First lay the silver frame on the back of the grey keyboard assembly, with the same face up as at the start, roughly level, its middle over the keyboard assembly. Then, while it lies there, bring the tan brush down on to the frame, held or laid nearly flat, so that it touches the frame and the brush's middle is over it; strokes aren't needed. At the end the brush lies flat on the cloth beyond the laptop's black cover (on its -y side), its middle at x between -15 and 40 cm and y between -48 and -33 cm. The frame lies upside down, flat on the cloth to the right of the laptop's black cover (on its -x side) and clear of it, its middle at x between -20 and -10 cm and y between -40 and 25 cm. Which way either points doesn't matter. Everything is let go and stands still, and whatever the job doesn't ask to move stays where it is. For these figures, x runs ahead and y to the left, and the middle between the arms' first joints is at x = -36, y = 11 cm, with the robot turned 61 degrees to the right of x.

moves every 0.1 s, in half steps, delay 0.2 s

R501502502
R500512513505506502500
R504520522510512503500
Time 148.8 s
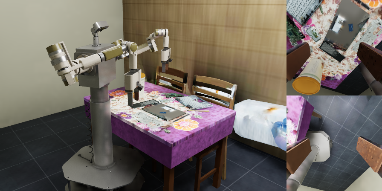C520 R483635585501600499466499406084 L543635762500600500465500406085

R505528530512516504500
R506536540515522507500
R509542550519528510500
R512546557521532512500
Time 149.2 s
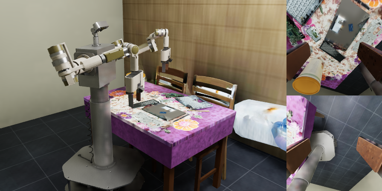C520 R485638589500600506456506410084 L543635762500600500465500406085

R512550564524536515500
R512552568526542518500
R514552574526546520500
R513552578528548524500
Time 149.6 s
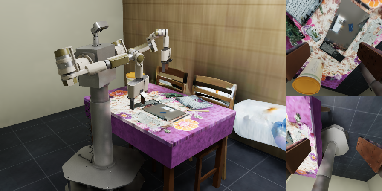C520 R489649604495596527429516431084 L543635762500600500465500406085

R514554580528552530500
R515554582529554534500
R515552582528556537500
R516550579528556541500
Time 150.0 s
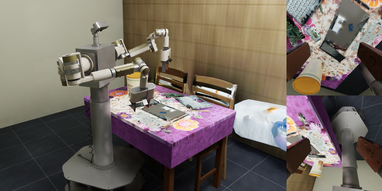C520 R494659621493586550405510470084 L543635762500600500465500406085

R520548578529556545500
R521550575528556547500
R521548569526554550500
R523546564527554552500
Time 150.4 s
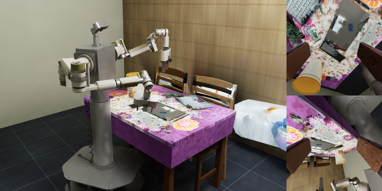C520 R499668635495573568402484509084 L543635762500600500465500406085

R523548558526552554500
R521550552524550555500
R519548548523546553500
R519548542523544551500
